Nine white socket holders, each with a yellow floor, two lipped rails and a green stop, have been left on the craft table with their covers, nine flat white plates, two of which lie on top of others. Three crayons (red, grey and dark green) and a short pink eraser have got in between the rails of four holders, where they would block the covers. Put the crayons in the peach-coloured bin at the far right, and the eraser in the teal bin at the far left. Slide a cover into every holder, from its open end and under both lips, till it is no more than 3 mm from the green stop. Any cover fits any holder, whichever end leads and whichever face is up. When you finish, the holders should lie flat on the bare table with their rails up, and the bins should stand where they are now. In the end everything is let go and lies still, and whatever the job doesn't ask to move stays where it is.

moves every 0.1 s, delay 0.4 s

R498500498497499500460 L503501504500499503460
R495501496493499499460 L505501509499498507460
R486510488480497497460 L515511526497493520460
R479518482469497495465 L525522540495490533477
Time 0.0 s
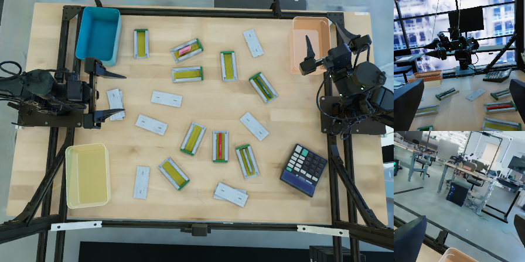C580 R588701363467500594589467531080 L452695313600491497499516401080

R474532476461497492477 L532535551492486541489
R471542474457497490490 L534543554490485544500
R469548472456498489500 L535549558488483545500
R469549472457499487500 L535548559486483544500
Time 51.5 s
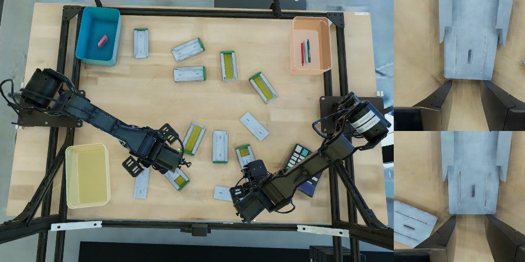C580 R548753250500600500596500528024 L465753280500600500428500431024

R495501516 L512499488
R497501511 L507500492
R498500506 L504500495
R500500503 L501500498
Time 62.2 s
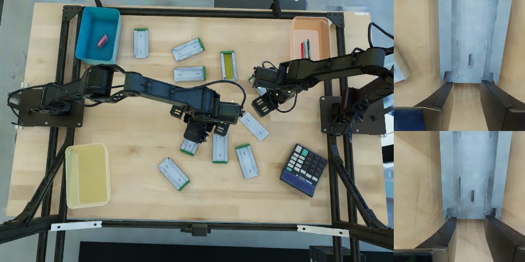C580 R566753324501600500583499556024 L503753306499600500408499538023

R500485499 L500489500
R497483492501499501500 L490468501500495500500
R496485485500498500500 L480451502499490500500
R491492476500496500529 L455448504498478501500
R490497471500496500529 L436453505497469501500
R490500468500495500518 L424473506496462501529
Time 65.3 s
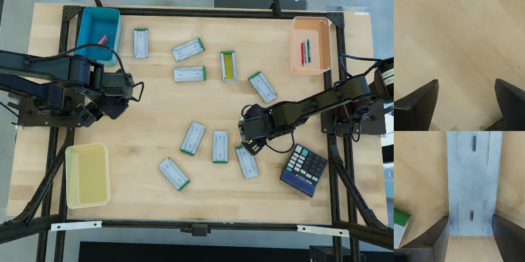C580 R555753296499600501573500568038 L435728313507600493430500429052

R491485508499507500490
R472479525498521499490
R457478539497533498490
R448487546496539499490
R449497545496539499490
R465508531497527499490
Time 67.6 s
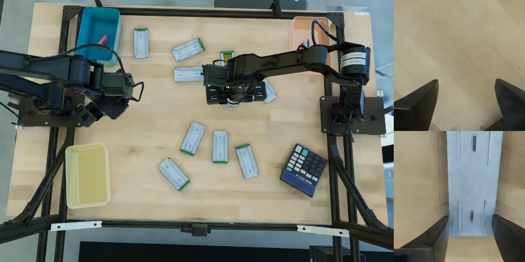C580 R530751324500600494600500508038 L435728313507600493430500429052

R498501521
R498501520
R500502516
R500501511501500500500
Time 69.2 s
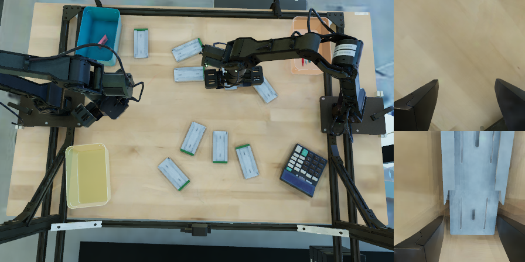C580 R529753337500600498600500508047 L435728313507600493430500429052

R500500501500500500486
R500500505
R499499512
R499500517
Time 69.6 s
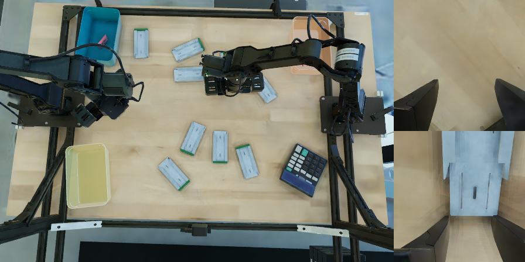C580 R529753333500600500600500509031 L435728313507600493430500429052

R499501519
R499500517
R499500511
R499500506
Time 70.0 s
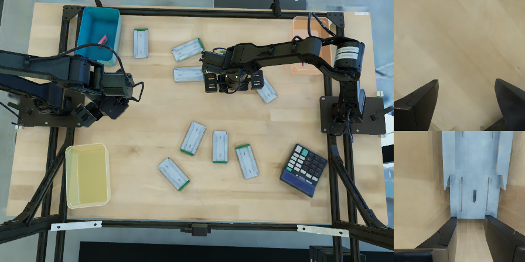C580 R529753336500600501600500508023 L435728313507600493430500429052

hold
hold
hold
hold
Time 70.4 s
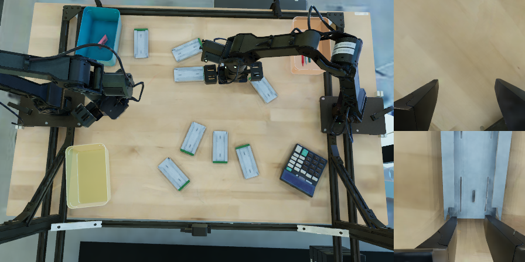C580 R529753342500600501600500508023 L435728313507600493430500429052

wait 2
R500494500
R500488500
R509468498501498500500
R519451495502495500500
R541448486503488500530
R559455481504483500530
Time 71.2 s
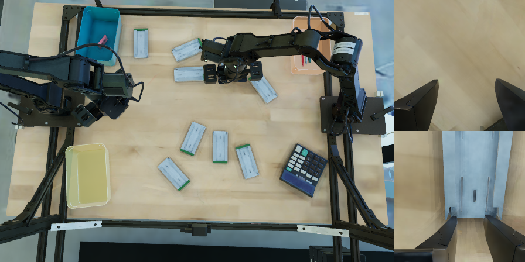C580 R528752342500600501600500508023 L435728313507600493430500429052

R570475479504481500518
R572490478504480501500
R567499479504481501500
R561501481504482501500
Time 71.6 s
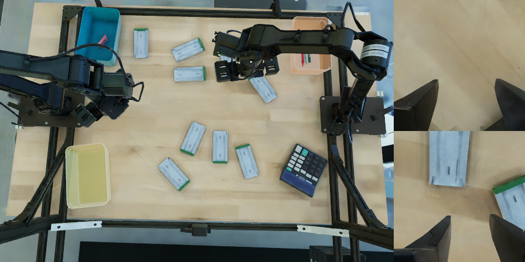C580 R539734339499600503598500519042 L435728313507600493430500429052

R541502487503488501500
R522501493501493500500
R508500498
R503500500
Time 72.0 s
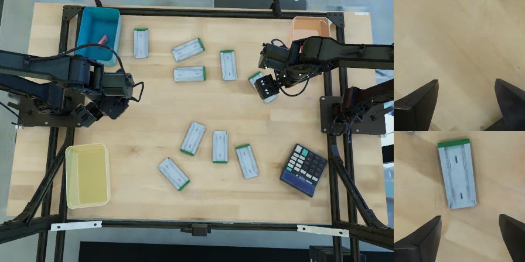C580 R564729331497600507590500543052 L435728313507600493430500429052

hold
hold
hold
hold
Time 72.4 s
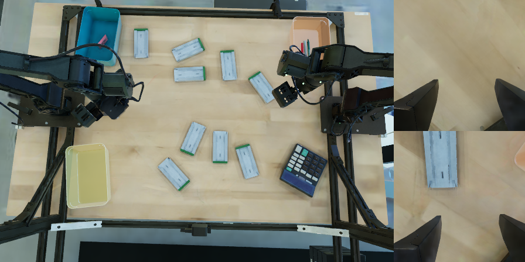C580 R575729327495599509585499553052 L435728313507600493430500429052

hold
hold
hold
hold
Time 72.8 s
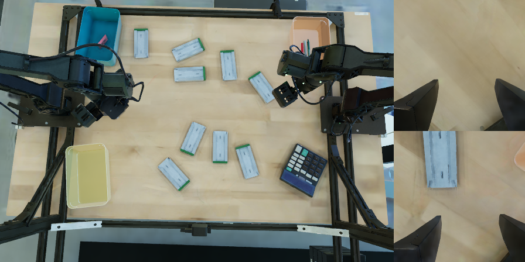C580 R575729327495599509585499553052 L435728313507600493430500429052

hold
hold
hold
hold
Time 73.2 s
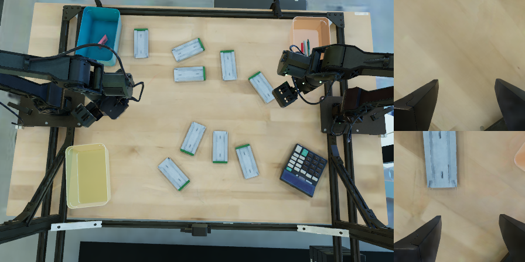C580 R575729327495599509585499553052 L435728313507600493430500429052

hold
hold
hold
hold
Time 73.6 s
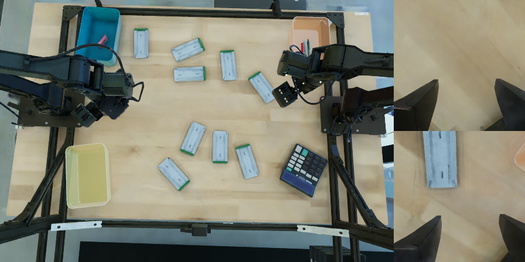C580 R575729327495599509585499553052 L435728313507600493430500429052

done
